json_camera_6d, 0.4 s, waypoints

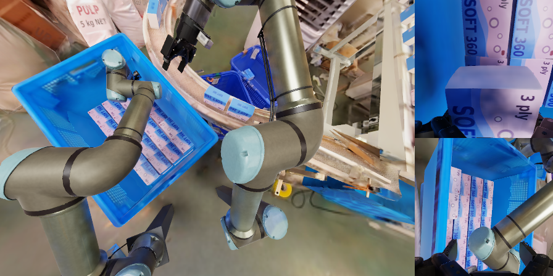R -136 -264 507, -54 63 56, -43 36 -83, 87. L -474 -331 816, -32 -5 95, -74 64 -21, 85. Camera 1467, 14 -26 -96
{"right": {"position": [-0.136, -0.264, 0.507], "rotation": [0.725, 0.684, -0.073, -0.427, 0.364, -0.828], "gripper": 0.087}, "left": {"position": [-0.474, -0.331, 0.816], "rotation": [0.597, 0.765, 0.240, -0.737, 0.642, -0.212], "gripper": 0.085}}

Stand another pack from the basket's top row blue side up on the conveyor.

{"right": {"position": [-0.136, -0.264, 0.507], "rotation": [0.726, 0.684, -0.073, -0.427, 0.364, -0.828], "gripper": 0.088}, "left": {"position": [-0.376, -0.274, 0.736], "rotation": [0.676, 0.688, 0.265, -0.720, 0.693, 0.039], "gripper": 0.046}}
